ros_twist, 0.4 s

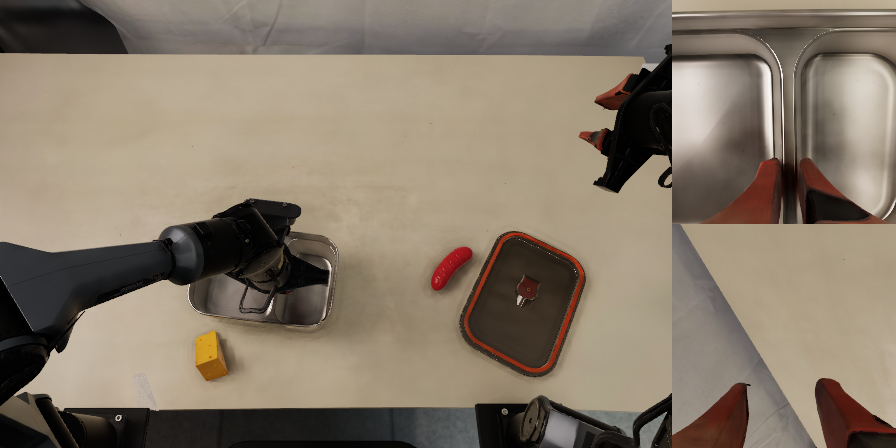R 350 -362 279, 62 11 -78, -74 42 -53, 39. L 229 53 53, 15 -3 -99, -14 -99 1, 10. Camera -16 -34 738, 45 0 -90, -1 -100 0

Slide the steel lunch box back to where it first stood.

right_twist: {linear: {x: 0.000, y: 0.000, z: 0.000}, angular: {x: 0.00, y: 0.00, z: 0.00}}
right_gripper: {position: 0.040}
left_twist: {linear: {x: 0.109, y: -0.033, z: 0.001}, angular: {x: 0.00, y: -0.01, z: -0.44}}
left_gripper: {position: 0.000}
